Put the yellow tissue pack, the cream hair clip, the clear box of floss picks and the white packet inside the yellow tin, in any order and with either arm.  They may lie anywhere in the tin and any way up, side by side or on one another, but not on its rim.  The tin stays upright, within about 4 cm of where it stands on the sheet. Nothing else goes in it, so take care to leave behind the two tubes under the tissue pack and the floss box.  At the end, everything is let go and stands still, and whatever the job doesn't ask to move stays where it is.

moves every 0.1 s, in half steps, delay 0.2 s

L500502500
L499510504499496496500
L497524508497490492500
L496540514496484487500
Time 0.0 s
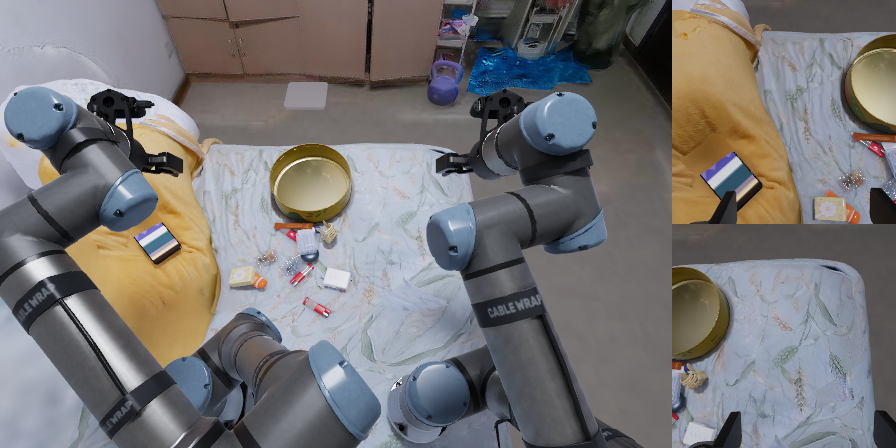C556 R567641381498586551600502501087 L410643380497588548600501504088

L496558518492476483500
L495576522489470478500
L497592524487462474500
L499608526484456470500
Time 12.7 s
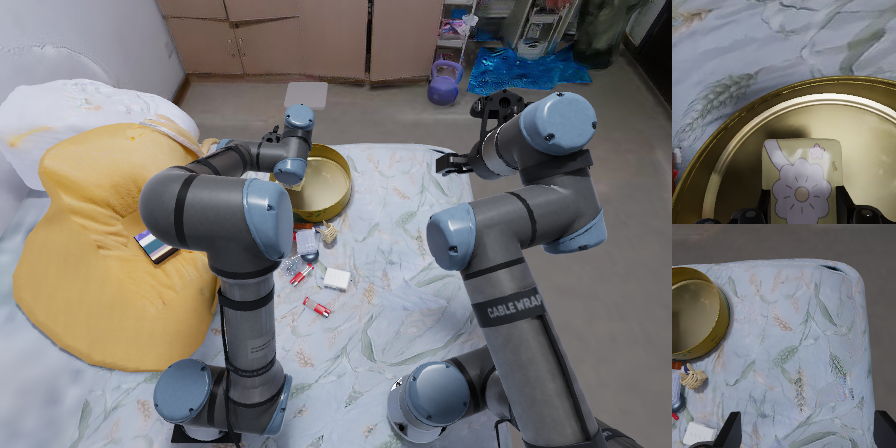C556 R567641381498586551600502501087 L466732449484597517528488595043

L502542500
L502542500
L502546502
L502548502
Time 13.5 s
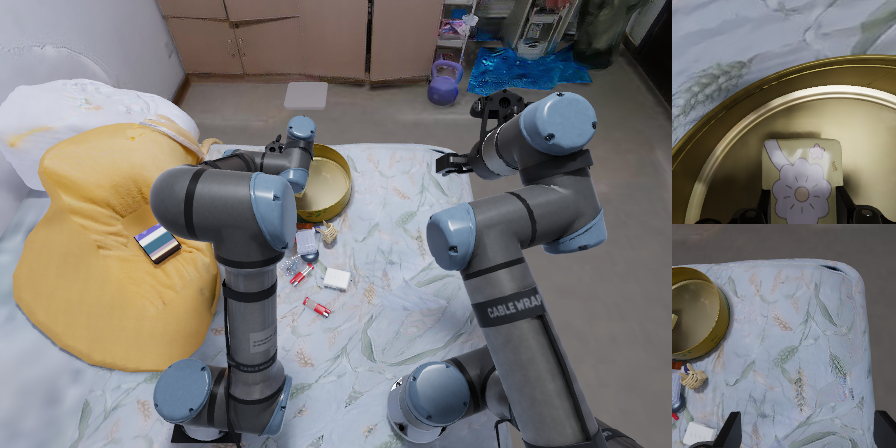C556 R567641381498586551600502501087 L467742450484597517528488595043

L500530500
L500524500
L500520498
L500516498498500500522
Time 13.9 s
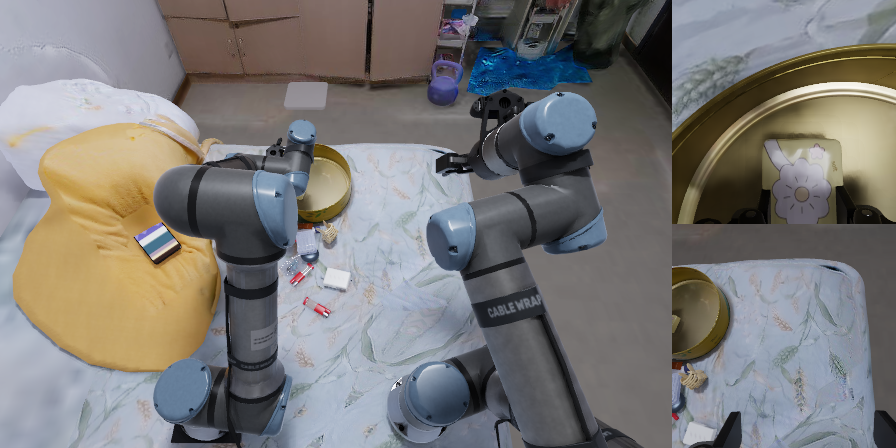C556 R567641381498586551600502501087 L467746450484597517528488595043

L500512498498500500522
L501508496498500500522
L500506498500500500522
L501490496500500500517
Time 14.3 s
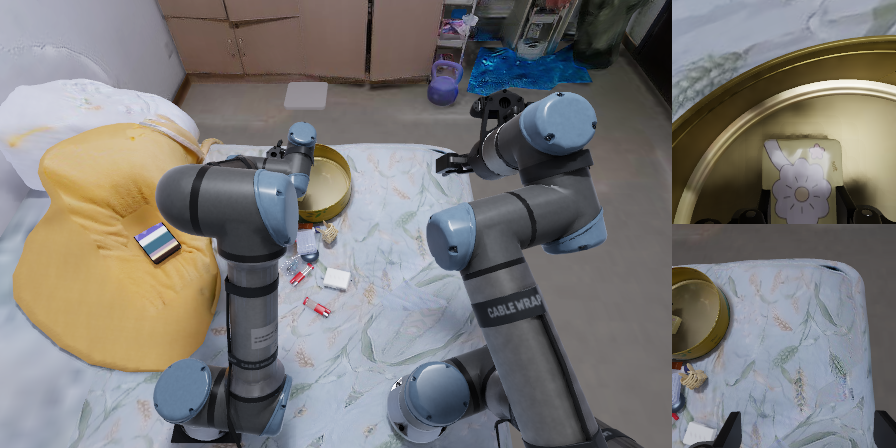C556 R567641381498586551600502501087 L467747450484597516528489595048

L501478496
L499466494
L499456494
L499450494
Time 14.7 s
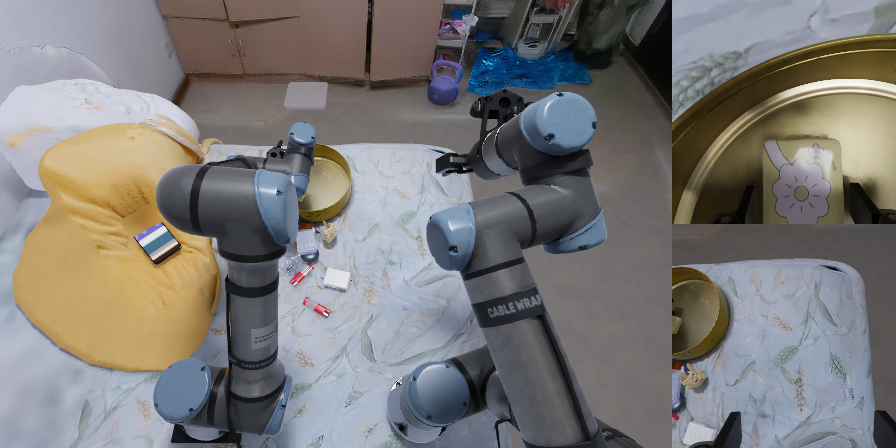C556 R567641381498586551600502501087 L467746450483597516528489595065

L499448494
L497446494
L497446494
L497456496
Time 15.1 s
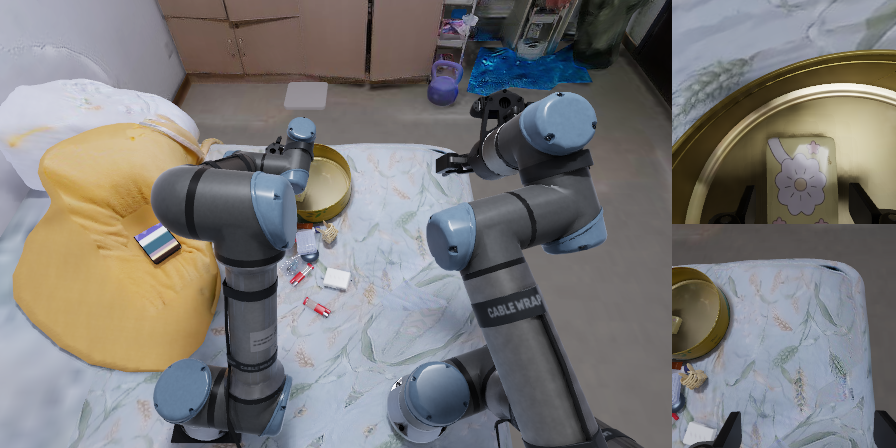C556 R567641381498586551600502501087 L467740449483597516528489595065

L498468498
L498480498
L498488500
L498492500
